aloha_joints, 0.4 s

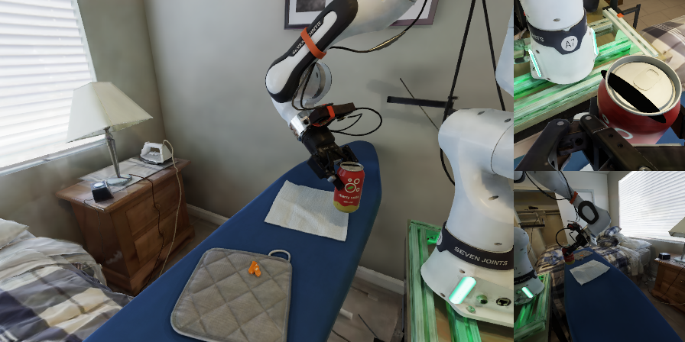R joints 46 7 -61 -133 14 82 6, 265 -13 130, -72 40 -57, 48 88 0, 65. Camera 209 596 434, 41 -80 -43, -89 -46 -1
[0.805, 0.122, -1.067, -2.330, 0.245, 1.428, 0.098, 0.74]

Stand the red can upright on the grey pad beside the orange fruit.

[0.776, 0.171, -0.922, -2.257, 0.361, 1.417, 0.174, 0.28]
